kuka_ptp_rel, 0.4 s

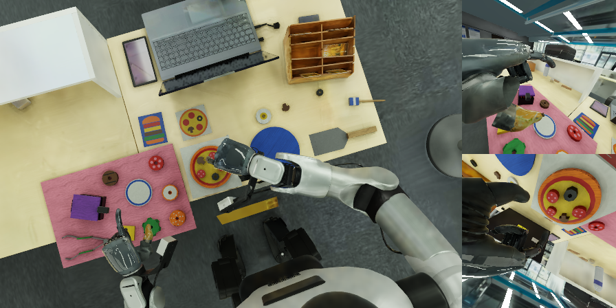R joints -52 -3 66 -77 56 25 10, 394 49 164, 22 16 -96, 55 79 26, 67, tips 24 95 132, 19 169 137, 2 107 74, -20 110 78, -39 109 74. L joints 15 25 -7 -105 -47 30 3, 324 338 190, 69 -27 -67, -70 -47 -53, 96, tips 56 -84 126, 70 -188 119, 28 -105 68, 7 -114 72, -12 -119 68. Camera 348 44 1263, 6 -2 -100, -34 -94 0

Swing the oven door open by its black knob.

R: PTP_REL {A1 12.05, A2 -3.40, A3 -6.01, A4 -7.92, A5 1.40, A6 -1.21, A7 1.78}
R: GRIP(73.4)
